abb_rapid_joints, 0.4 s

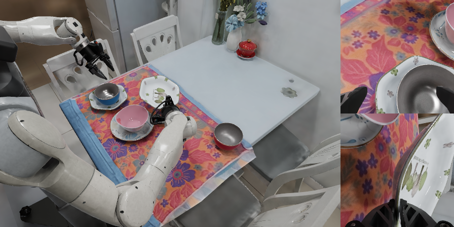R joints -63 -55 55 -83 -50 -41 24, 508 -43 101, 38 80 -46, 20 42 89, 4. L joints 68 -7 -56 -99 -48 29 -49, 406 296 140, 29 -56 -78, -81 -58 11, 79. Camera 66 -593 832, 43 52 -74, 77 -64 0
T_ROB_R: MoveAbsJ [-62.9,-54.9,54.7,-83.4,-49.7,-41.2,24.1], vmax, fine, tool0;
T_ROB_R: g_MoveTo 4.4;
T_ROB_L: MoveAbsJ [68.1,-7.1,-56.0,-98.6,-48.4,29.1,-49.4], vmax, fine, tool0;
T_ROB_L: g_MoveTo 78.6;

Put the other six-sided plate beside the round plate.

T_ROB_R: MoveAbsJ [-87.0,-51.3,76.2,-97.6,-49.9,-41.5,24.3], vmax, fine, tool0;
T_ROB_R: g_MoveTo 0.0;
T_ROB_L: g_MoveTo 79.8;
